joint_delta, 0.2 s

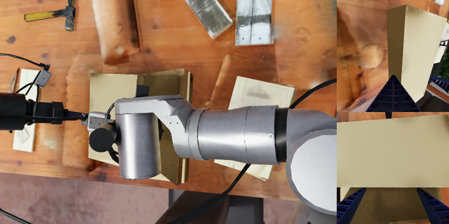R joints -96 -43 81 -114 -84 54 -79, 304 77 154, 5 47 -88, 100 -10 0, 103. L joints -30 85 -31 -104 120 66 74, 315 223 154, 1 -61 -79, 0 -79 61, 0. Camera 322 -210 804, 0 30 -95, 1 -95 -30

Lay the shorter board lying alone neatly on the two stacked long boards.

R508473493467509485501499 L493482497473501491481500
